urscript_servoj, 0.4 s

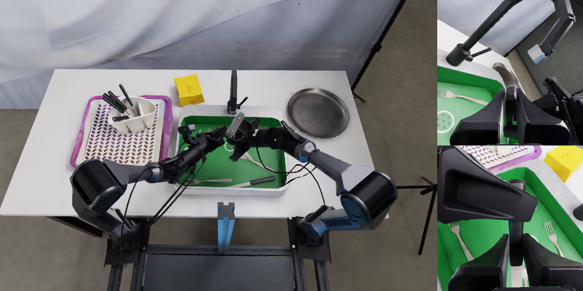R joints 42 82 -49 29 26 -46, 275 -50 181, 40 54 -74, 85 -52 8, 15. L joints -51 93 -32 -4 -49 -46, 295 -17 206, 70 -70 -14, -40 -54 74, 11. Camera -170 3 974, 47 -1 -88, -2 -100 0
servoj([0.7362, 1.4226, -0.8599, 0.5031, 0.4511, -0.8033]) # right
rq_move(215) # right
servoj([-0.8912, 1.6262, -0.5621, -0.0752, -0.8485, -0.7998]) # left
rq_move(228) # left

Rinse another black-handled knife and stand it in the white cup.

rq_move(174) # right
servoj([-0.8955, 1.6235, -0.5609, -0.0823, -0.8414, -0.7878]) # left
rq_move(255) # left
